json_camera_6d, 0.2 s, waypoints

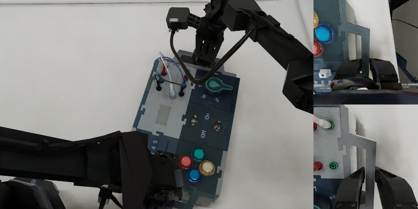R 114 -121 809, -18 44 88, 26 -84 48, 14. L 6 199 633, -1 46 89, -26 86 -44, 14. Camera 741, 0 -46 -89
{"right": {"position": [0.114, -0.121, 0.809], "rotation": [-0.949, -0.314, -0.030, 0.263, -0.839, 0.476], "gripper": 0.014}, "left": {"position": [0.006, 0.199, 0.633], "rotation": [0.966, 0.235, -0.111, -0.259, 0.859, -0.442], "gripper": 0.014}}

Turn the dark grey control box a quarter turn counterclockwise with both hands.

{"right": {"position": [0.108, -0.128, 0.809], "rotation": [-0.949, -0.309, -0.063, 0.247, -0.855, 0.456], "gripper": 0.000}, "left": {"position": [0.012, 0.203, 0.637], "rotation": [0.968, 0.221, -0.115, -0.249, 0.862, -0.442], "gripper": 0.000}}
